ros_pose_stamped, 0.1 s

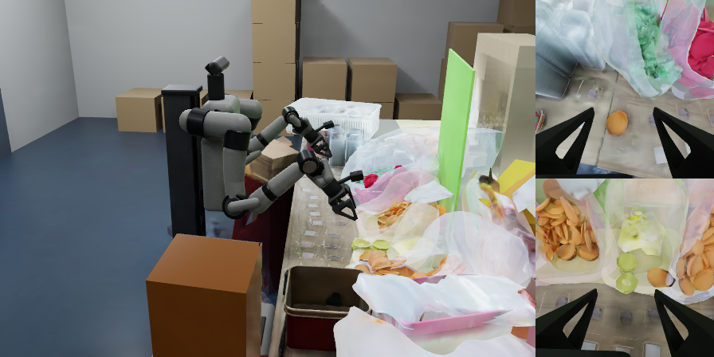R 526 -239 134, 67 -2 -74, -1 -100 2, 90. L 445 403 140, 69 12 -71, 17 -99 0, 89. Base. Camera 403 -1853 833, -9 93 -34, 99 10 0
right_pose: {position: {x: 0.5257, y: -0.2392, z: 0.1336}, orientation: {x: 0.933, y: 0.001, z: 0.361, w: 0.012}}
right_gripper: {position: 0.0896}
left_pose: {position: {x: 0.4455, y: 0.4029, z: 0.1398}, orientation: {x: -0.922, y: -0.079, z: -0.377, w: 0.034}}
left_gripper: {position: 0.0891}
base: {forward: 0.0000, left: 0.0000, turn_left: 0.000}

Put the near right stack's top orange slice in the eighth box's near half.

right_pose: {position: {x: 0.5311, y: -0.2568, z: 0.1211}, orientation: {x: 0.932, y: -0.057, z: 0.357, w: 0.033}}
right_gripper: {position: 0.0842}
left_pose: {position: {x: 0.4454, y: 0.4029, z: 0.1397}, orientation: {x: -0.923, y: -0.079, z: -0.376, w: 0.033}}
base: {forward: -0.0002, left: -0.0003, turn_left: 0.000}
